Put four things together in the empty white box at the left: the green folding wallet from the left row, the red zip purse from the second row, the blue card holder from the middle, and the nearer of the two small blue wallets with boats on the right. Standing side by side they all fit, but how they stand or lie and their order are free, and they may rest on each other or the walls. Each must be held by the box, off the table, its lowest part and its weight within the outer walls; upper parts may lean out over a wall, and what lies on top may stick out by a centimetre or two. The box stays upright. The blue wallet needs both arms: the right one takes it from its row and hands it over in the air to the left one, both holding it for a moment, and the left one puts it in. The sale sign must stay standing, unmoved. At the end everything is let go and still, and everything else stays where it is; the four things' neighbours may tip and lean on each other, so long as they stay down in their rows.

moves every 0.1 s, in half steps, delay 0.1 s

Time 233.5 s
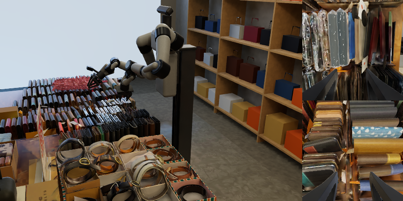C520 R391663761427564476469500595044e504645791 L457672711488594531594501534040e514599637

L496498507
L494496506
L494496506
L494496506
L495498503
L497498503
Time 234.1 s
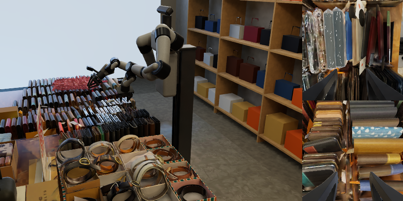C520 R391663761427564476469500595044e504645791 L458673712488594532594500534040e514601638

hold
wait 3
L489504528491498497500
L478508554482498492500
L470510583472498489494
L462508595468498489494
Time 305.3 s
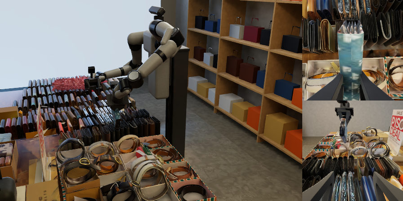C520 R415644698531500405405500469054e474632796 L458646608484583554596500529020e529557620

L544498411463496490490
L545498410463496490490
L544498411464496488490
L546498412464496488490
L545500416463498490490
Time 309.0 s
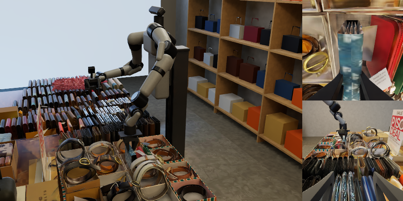C520 R415644698531500405405500469054e474632796 L478685568499600497595501531020e520573618

L504514512506502500490
L498502512
L497498509
L497498508
L496496505
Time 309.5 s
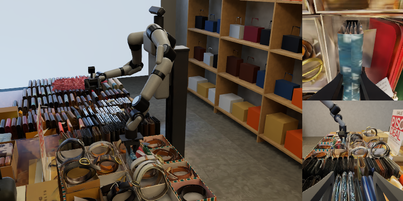C520 R415644698531500405405500469054e474632796 L479687569500600500595500531020e519576618

L499498504
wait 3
L500498500500500500519
L502498501500500500519
L500498500500500500516
hold
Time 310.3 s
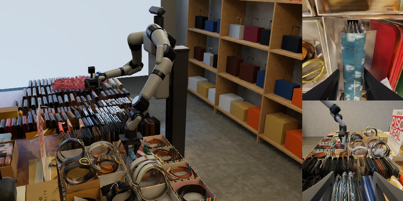C520 R415644698531500405405500469054e474632796 L478687569499600500595501531036e519576618

hold
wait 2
L502470501
L502442501
L503414492498498499507
L515404482496496499507
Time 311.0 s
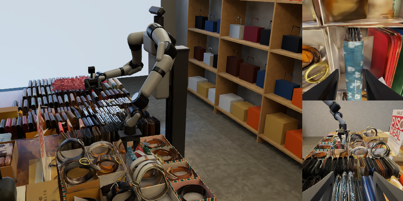C520 R416644698531500405405500469054e474632796 L477681572499600502596501529038e521571618

L525398483498496499510
L537396483498498499507
L527432488
L511474493
L505502504
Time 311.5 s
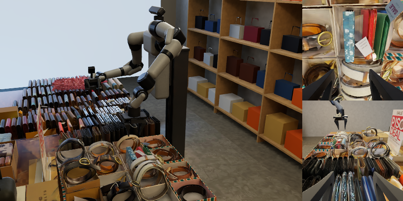C520 R416644698531500405405500469054e474632796 L482659566498600498595503531049e530557620

L501506509
L500504506
L500502506
L501502504
hold
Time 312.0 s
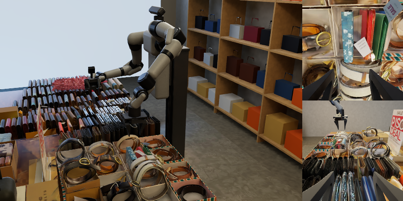C520 R416644698531500405405500469054e474632796 L483660567498600499595502530049e531557620

hold
hold
hold
hold
hold
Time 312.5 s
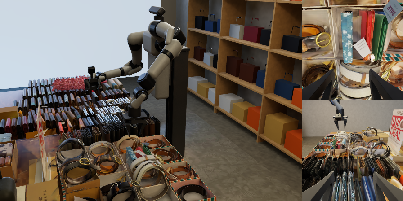C520 R416644698531500405405500469054e474632796 L483660567498600499595502531049e530557620

hold
hold
hold
hold
hold
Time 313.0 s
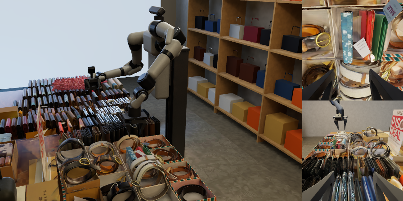C520 R416644698531500405405500469054e474632796 L483660567498600500595502531049e530557620

hold
hold
hold
hold
hold
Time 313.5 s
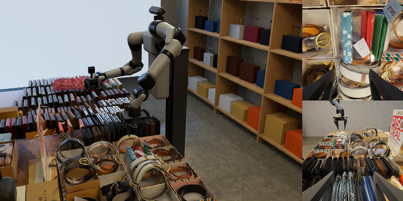C520 R416644698531500405405500469054e474632796 L483660567498600500595502531049e530557620

done
